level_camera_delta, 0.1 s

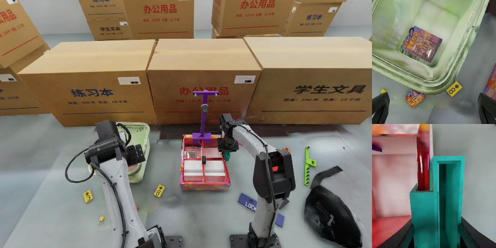R 197 724 476, 2 98 19, 100 -2 -2, 41. L -247 546 316, -18 89 41, 92 0 40, 97. Camera 822, -2 73 68, 100 2 0

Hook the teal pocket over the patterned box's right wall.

R500507502500500502488 L500500500500500500501
